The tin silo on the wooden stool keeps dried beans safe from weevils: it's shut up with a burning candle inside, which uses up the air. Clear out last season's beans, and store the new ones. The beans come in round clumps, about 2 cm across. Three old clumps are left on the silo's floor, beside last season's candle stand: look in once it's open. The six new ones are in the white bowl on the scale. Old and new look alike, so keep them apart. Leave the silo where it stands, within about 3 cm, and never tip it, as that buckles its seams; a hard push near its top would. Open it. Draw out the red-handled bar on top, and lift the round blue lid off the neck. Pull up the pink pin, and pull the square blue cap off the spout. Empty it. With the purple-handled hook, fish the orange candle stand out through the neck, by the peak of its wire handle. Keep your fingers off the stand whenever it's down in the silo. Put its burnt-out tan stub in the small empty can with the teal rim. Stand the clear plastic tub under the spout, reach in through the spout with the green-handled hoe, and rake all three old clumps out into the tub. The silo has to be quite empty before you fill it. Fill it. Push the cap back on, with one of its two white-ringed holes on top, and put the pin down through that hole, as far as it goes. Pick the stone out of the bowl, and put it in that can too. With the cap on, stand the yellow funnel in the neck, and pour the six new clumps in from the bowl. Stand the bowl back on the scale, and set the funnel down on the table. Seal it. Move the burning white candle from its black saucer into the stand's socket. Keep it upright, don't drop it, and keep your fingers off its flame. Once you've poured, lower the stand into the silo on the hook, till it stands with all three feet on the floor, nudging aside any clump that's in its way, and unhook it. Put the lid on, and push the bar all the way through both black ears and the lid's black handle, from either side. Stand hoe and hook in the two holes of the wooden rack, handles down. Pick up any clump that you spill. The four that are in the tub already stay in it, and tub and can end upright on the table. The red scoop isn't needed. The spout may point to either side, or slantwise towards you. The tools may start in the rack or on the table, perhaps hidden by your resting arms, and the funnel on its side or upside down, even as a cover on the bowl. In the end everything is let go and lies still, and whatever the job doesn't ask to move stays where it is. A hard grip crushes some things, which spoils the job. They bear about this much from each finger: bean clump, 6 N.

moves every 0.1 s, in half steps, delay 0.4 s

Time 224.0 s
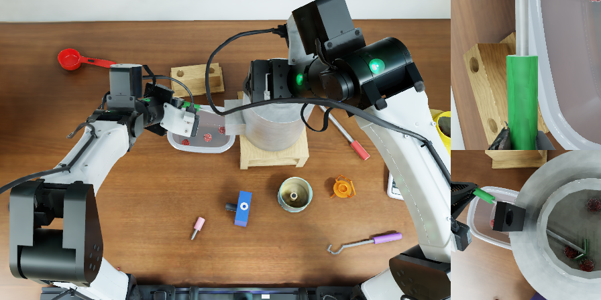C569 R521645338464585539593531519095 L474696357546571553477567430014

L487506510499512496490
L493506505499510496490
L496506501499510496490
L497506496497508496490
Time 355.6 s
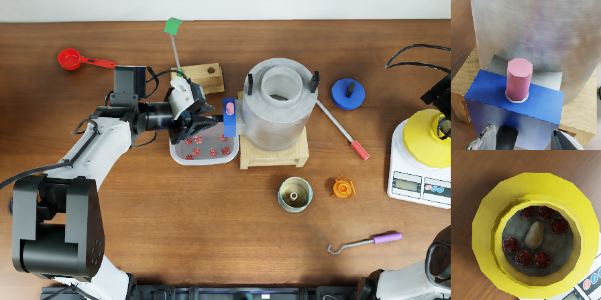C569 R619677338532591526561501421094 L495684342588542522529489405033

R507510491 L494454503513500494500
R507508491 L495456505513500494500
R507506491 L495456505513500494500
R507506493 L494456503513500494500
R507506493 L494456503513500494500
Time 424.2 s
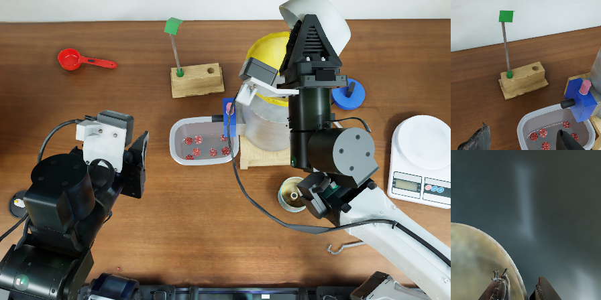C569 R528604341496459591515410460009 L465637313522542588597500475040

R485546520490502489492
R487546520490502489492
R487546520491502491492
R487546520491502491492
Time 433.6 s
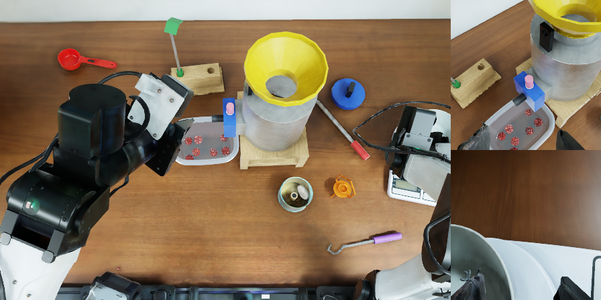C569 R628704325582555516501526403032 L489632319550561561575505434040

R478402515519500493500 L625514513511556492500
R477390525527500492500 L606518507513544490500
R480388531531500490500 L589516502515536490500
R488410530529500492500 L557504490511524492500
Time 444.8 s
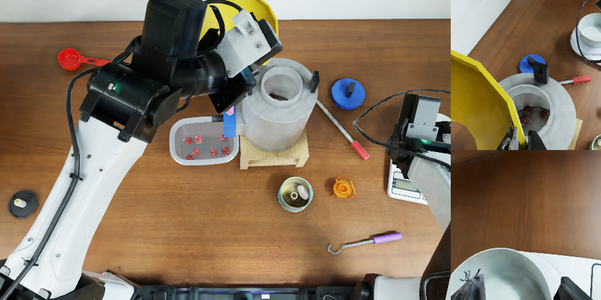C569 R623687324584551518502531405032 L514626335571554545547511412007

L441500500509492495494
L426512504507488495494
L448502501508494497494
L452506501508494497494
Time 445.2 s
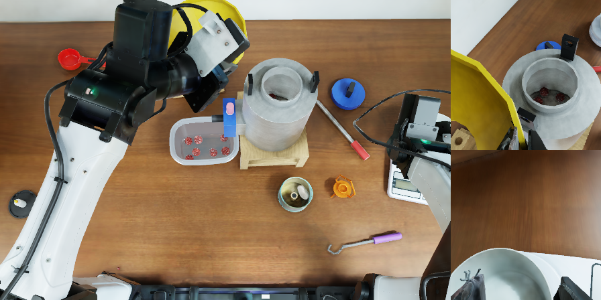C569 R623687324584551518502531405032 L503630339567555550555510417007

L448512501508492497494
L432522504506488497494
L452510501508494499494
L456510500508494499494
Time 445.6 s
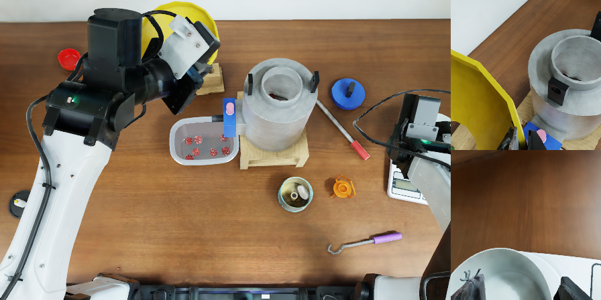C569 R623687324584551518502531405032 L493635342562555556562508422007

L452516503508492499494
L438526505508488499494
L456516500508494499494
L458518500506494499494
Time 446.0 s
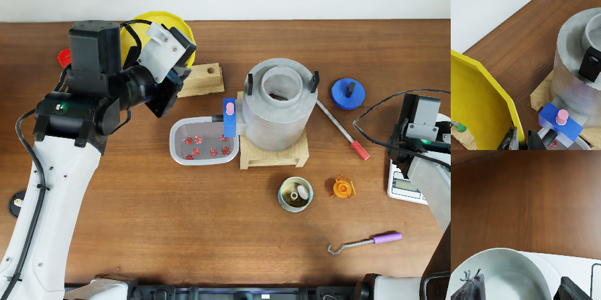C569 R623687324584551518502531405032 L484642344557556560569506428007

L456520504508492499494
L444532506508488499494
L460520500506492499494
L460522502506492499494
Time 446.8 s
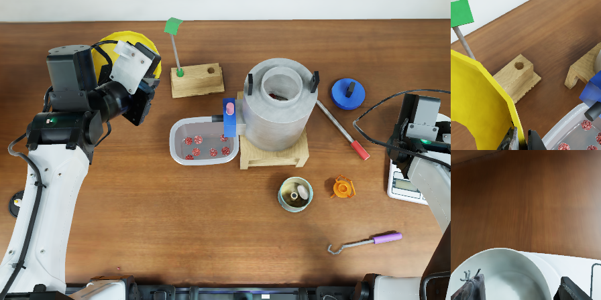C569 R623687324584551518502531405032 L467657348546558567580505441007

L455544512504486501494
L445566514500482502494
L457554508496486501494
L459554508496488501494
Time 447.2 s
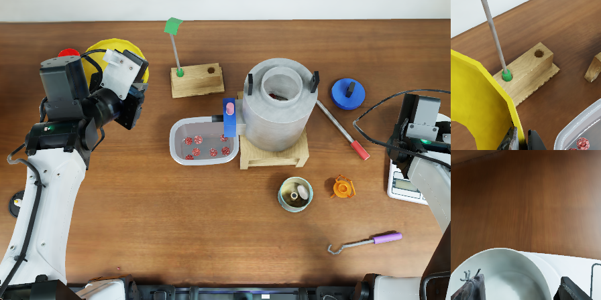C569 R623687324584551518502531405032 L460663350541557571584506447007

L457554512502486502494
L449568513500482502494
L462558503496486503494
L462558505496486503494
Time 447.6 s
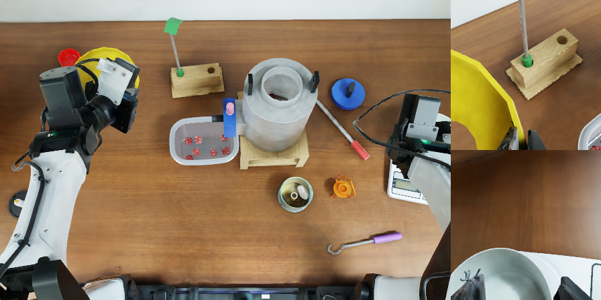C569 R623687324584551518502531405032 L453673352535558574588506454007

L459556512503486504494
L453572513501482504494
L466560503496486503494
L472554500496488503494
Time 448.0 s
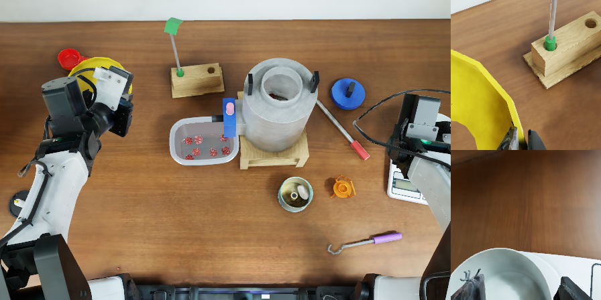C569 R623687324584551518502531405032 L448682354528558576592507461007

L473542506503490504494
L474544504503490504494
L479546497498492502494
L485538496
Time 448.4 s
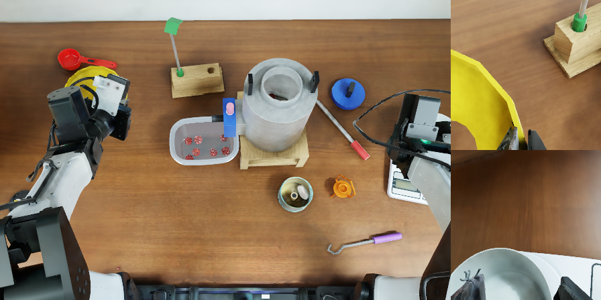C569 R623687324584551518502531405032 L443692356522559578594508467007

L488528498
L490518497
L490516497
L490514497
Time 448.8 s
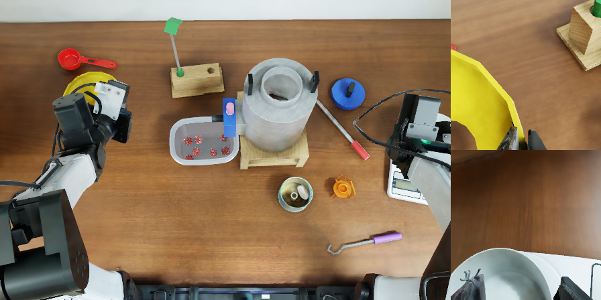C569 R623687324584551518502531405032 L441699357518559579595509471007

L492518497
L491520495
L494520497
L492512497
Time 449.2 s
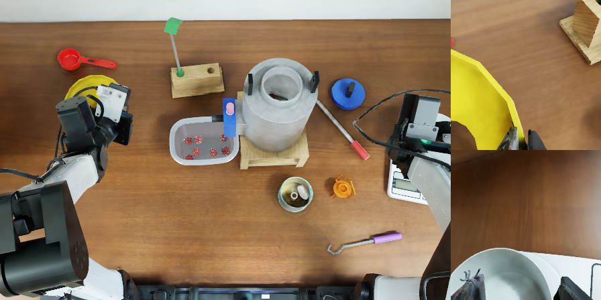C569 R623687324584551518502531405032 L441702357518559579595509472007

L492506497
L494504497
L494504497
L492504497
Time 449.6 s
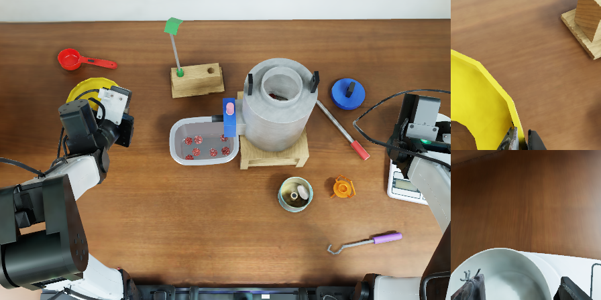C569 R623687324584551518502531405032 L440705357518559579595509472007

L494504497
L494504497
L494504497
L493504495
L493504495
L494504497
L494504497
L494504497
L494504497
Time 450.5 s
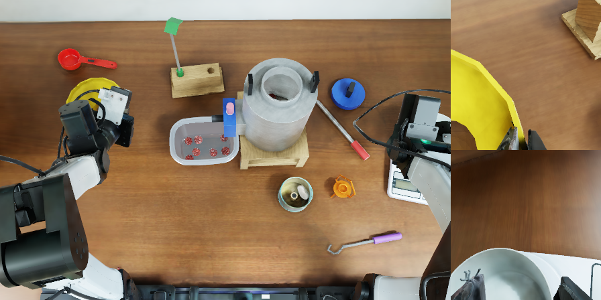C569 R623687324584551518502531405032 L440705357518559579595509472007

L494504497
L495504497
L497504496
L499504496
L499504496
L499504496
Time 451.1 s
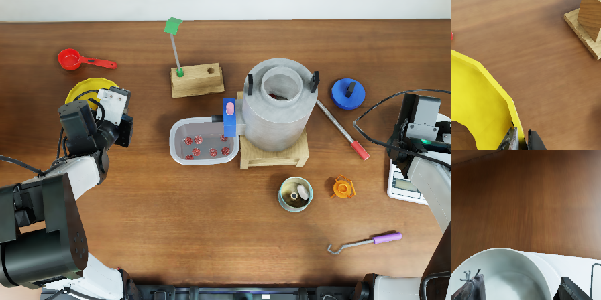C569 R623687324584551518502531405032 L440705357517558579596509472007

L500504498
L502504498
L502504498
L502504498
L502504498
L502504498
R466480503489480495500 L502504498500502500536
R434458505481462493500 L502504498500502500536
R402434506472444490500 L502502498500502500523
R393424503468436486500
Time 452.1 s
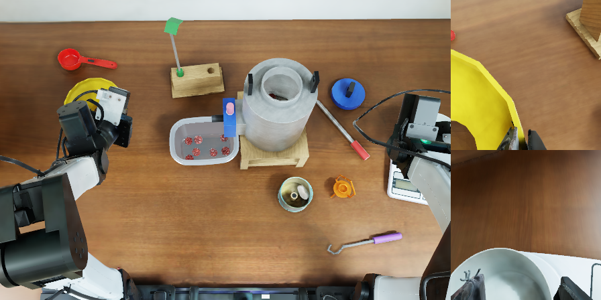C569 R623687324584551518502531405032 L439705357517558580596509473007

R388430508466430487500 L504500499
R387432512464428489500 L504500497
R384428520466426491540 L504500497
R382426523471426492540 L504500499
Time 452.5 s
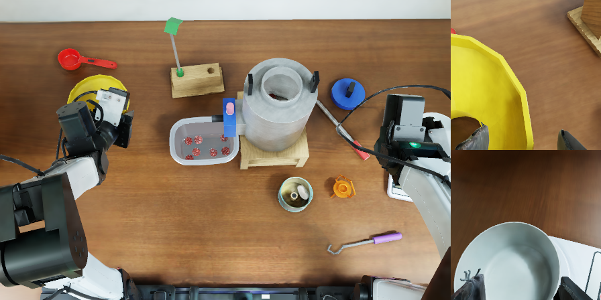C569 R609679326580551532526519405032 L439705356517558579596510473041

R380432525471424494540 L506500499
R380438523469424496524 L506498499
R378440525469424496513 L503476492502502500500
R378444525469422498500 L502452486504502499500
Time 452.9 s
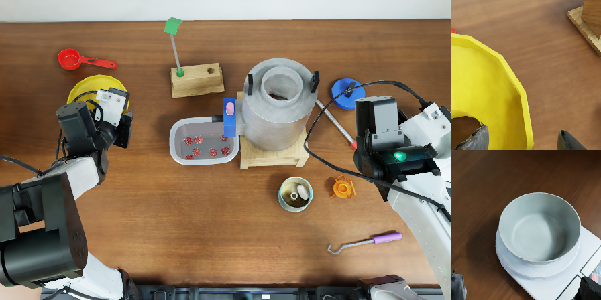C569 R590669328567555550561498421071 L439706356517558579596510473041

R379456529467420497500 L501426482508502501500
R379466529465418495500 L500400486516502502500
R379468531465418495500 L500400488516504502500
R381466531465416497500 L502410486514504502500
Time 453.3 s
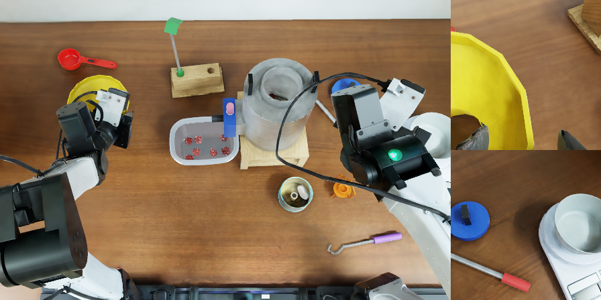C569 R572658331546563562586486451094 L439706355517561578596508473041

R385466532467414497500 L503434494512504500500
R385466532469414498500 L504448501512504500500
R397472529473420498500 L507464505508504501500
R407476525478426499500 L507468505508504501500
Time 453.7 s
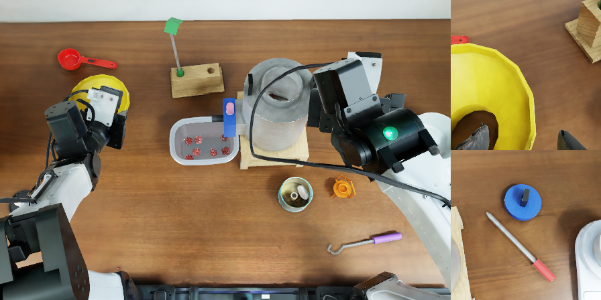C569 R557652336527572563596478484094 L438696352516558580596510474041

R437486513486446500500 L507466505508504501500
R458494504492466503500 L505466505508504501500
R477498495496480503500 L505466505508504501500
R483498496497488505500 L505466505508504501500
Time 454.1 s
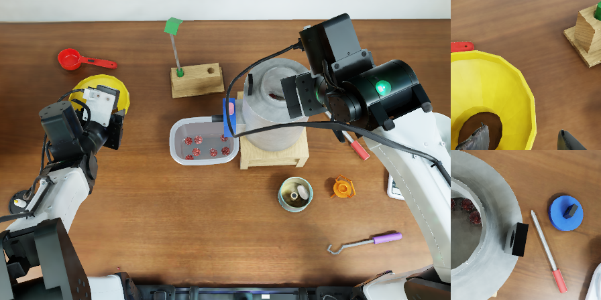C569 R541646342505583555593476529094 L438692351516557581596510474041

R486498498499490504500 L505466505508504501500
R486498498499492504500 L505466505508504501500
R488500498499494504500 L503468508508502501500
R488500498499494504500 L503470508508502501500
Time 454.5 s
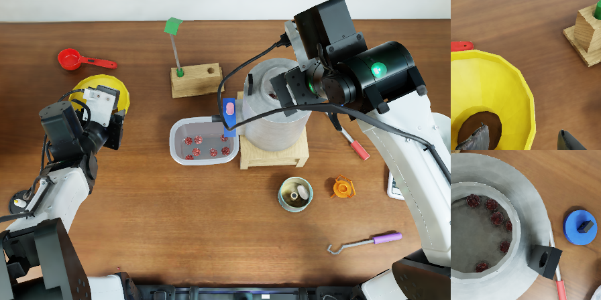C569 R537646343499585553589476540094 L438693351516557581596510474041

R488500498499494504500 L503472508508502501500
R488500498499494504500 L503472508508502501500
R488500498499494504500 L503472508508502501500
R488500498499494504500 L503472508508502501500
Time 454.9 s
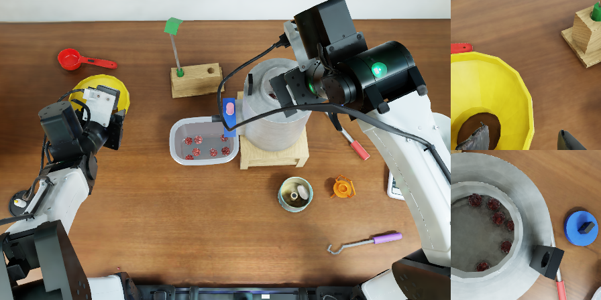C569 R537646343498585553588476541094 L438692351517556581596510473041

R490500499498494502500 L503472508508502501500
R492500499 L503474508506502501500
R496498501 L501480508
L501486506
L501488506
L501490506
L501490506
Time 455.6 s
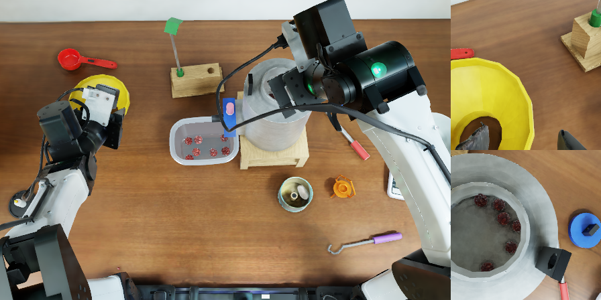C569 R536646343496585553588478543094 L438690351517555582596511473041

L501488506
L501490506
L501488506
L501488506
L501488506
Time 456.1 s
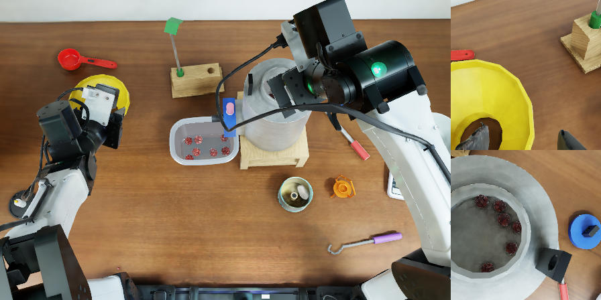C569 R536645343496585553587478543094 L438690351517555582596511473041

L501490506
L488482486506480497500
L475476465509460495500
L457490439507438491500
L443520421500422488500
L435544414494414487500
L427552411494410487500
L419554410497406490500
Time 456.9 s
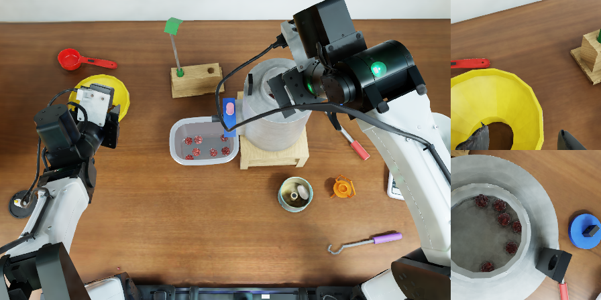C569 R536645343496585553587477543094 L435683348506547588598513487041

L414558407497404492500
L412560405497404492500
L410560404497402494500
L411562401499404496500
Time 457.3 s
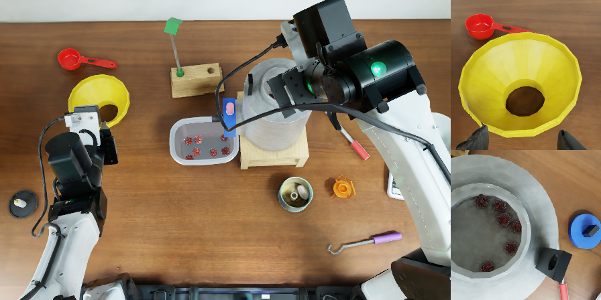C569 R536645343496585553587477543094 L428686337479548585598508519041

L413570399498404498500
L413574399498404500500
L411568401502404502500
L410562406507404505500
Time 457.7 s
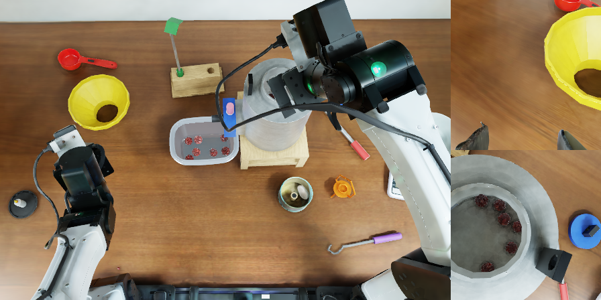C569 R536645343496585553587477543094 L415693324443550565577505564041

L407552412509404509500
L414536433514414512500
L422526446516422514500
L450514459512446512500
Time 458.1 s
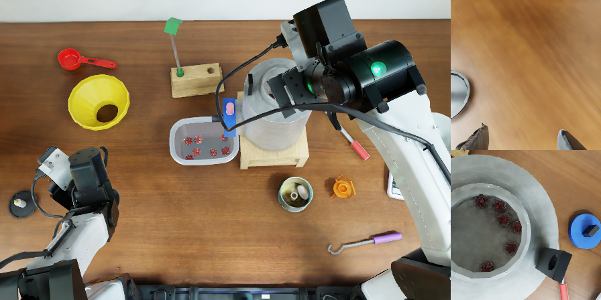C569 R536645343496585553587477543094 L403706311422553533543507590041

L474504471508466511500
L489498479503482510500
L491500481499488508500
L493502481497490506500
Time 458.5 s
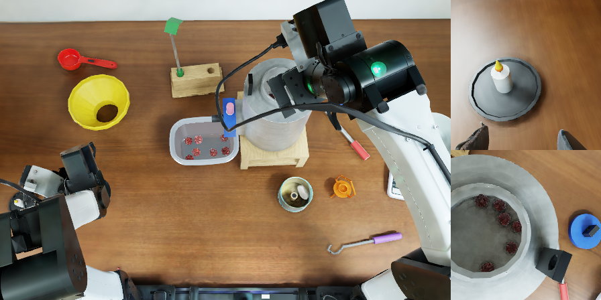C569 R536645343496585553587477543094 L391712304414551505507503600041

L493504481495490507500
L493504481495490507500
L494504483495492507500
L494504483495492507500
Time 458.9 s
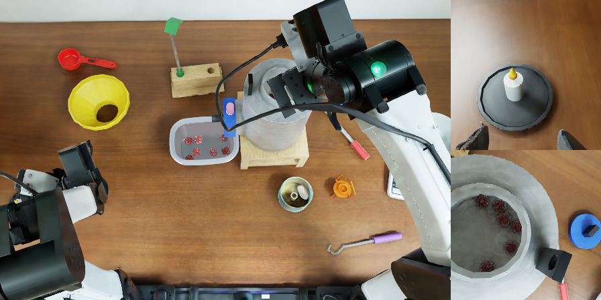C569 R536645343496585553587477543094 L391712304413550503503500600041

L494504483495492507500
L495504480493492507500
L495504480493492507500
L495506480493492505500
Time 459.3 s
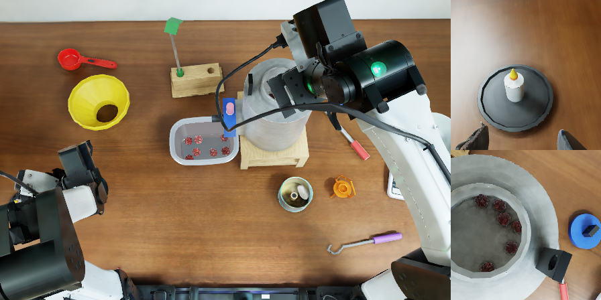C569 R536645343496585553587477543094 L390711304413550503503499600041

L495506480493492505500
L495506480493492505500
L495506480493492505500
L495506480493492505500
L495506480493492505500
L495506480493492505500
L496504484495494505500
L496500488497496505500
L499500494
L499500494
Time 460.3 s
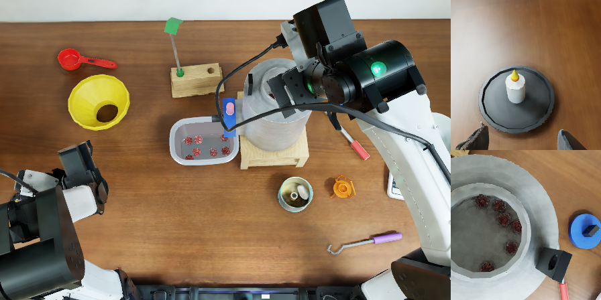C569 R536645343496585553587477543094 L390712303413549501501500600041

L499502496
L501502496
L488508500498488500500
L472514504500478500500
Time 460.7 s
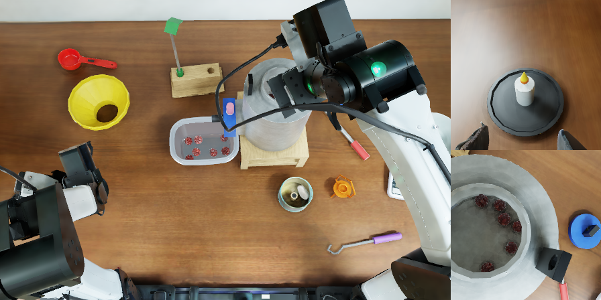C569 R536645343496585553587477543094 L390712302412547499500501600041

L461516510502472502500
L459512512507472505500
L462512505507480505500
L467512499506488503500
L473512496504492501500
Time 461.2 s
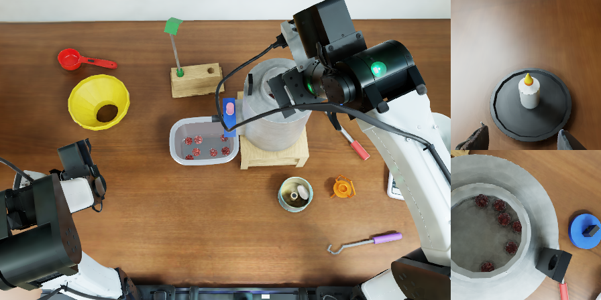C569 R536645343496585553587478543094 L386714303413548490492505600041

L484508500
L486508504
L486508504
L484510502
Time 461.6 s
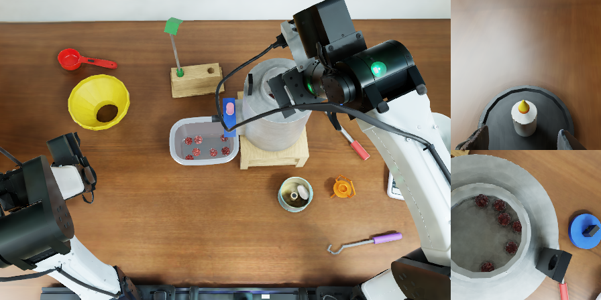C569 R536645343496585553587478543094 L381716302414547483481501598041

L486514500496504499500
L486514500495506497500
L492514499493506495500
L500514498491506495500
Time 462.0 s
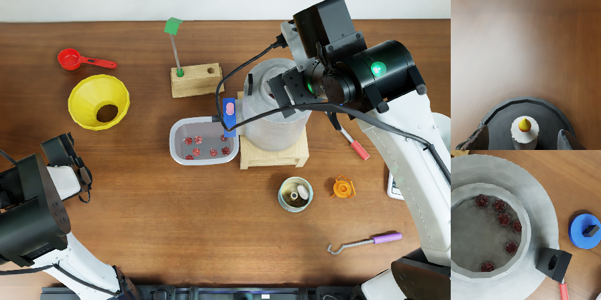C569 R536645343496585553587478543094 L378717302413546482479499598041

L504514499493506495500
L504512501495506495500
L504510501495504497500
L504510501497504496500
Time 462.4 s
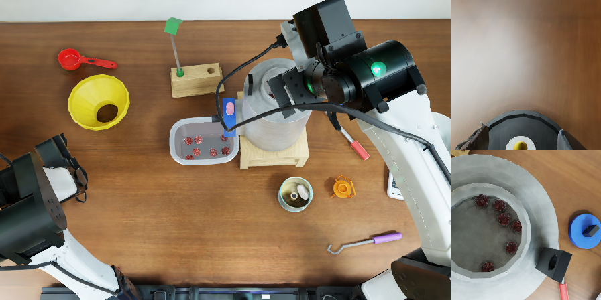C569 R536645343496585553587478543094 L376717302413546482479499598041

L504510501497504496500
L504508501497504496500
L504508501497504496500
L504508501497504496500
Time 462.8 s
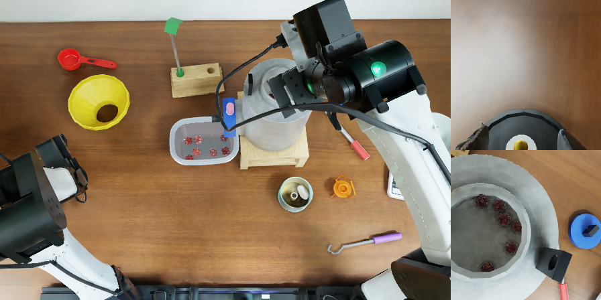C569 R536645343496585553587478543094 L376718302413546482480500598041

L504508501497504496500
L504508501
L504508499
L504506499
L504506497
L504506497
L504506497
L504506497
L504504497
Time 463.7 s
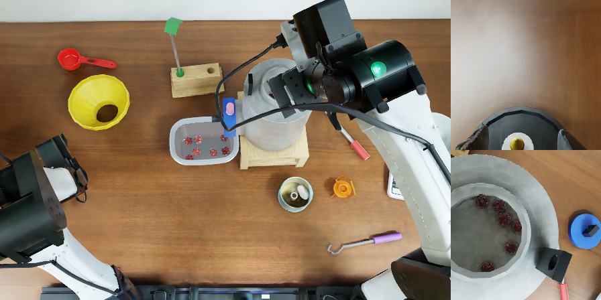C569 R536645343496585553587478543094 L376718303413547483481500598041

L504504497
L504504497
L504504497
L504504497
L504504497
L504504497
L504504497
L502502498
L502502498
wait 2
L503502495
L503500494
L501500496500500500460
L500498498500500500460
L498496500500500500483
L498496500500500500486
